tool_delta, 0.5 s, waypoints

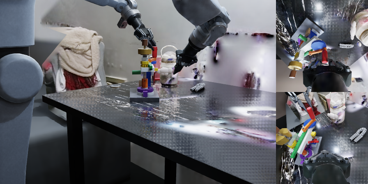R 150 194 1249, -38 71 59, 93 28 26, 0. L 72 107 1384, 50 71 -50, 69 2 72, 22. Camera 304, 0 22 98, 100 0 0

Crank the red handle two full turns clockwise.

R498501499500500501500 L490471510501499500478
